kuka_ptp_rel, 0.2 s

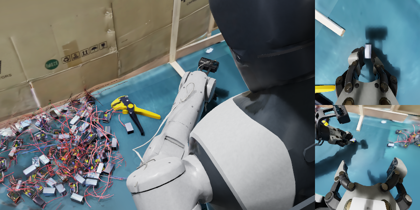R joints -109 -77 124 -132 -52 -28 62, 355 -349 169, 78 21 -60, 25 -97 -1, 121. L joints 44 -110 -41 -49 73 -2 -51, 461 -209 44, 36 -46 -81, -78 -62 1, 17. Camera -280 410 1171, 55 -30 -78, -48 -88 0

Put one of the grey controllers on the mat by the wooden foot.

L: PTP_REL {A1 -0.35, A2 -0.39, A3 0.41, A4 1.94, A5 -0.33, A6 0.04, A7 1.42}
L: GRIP(0.0)
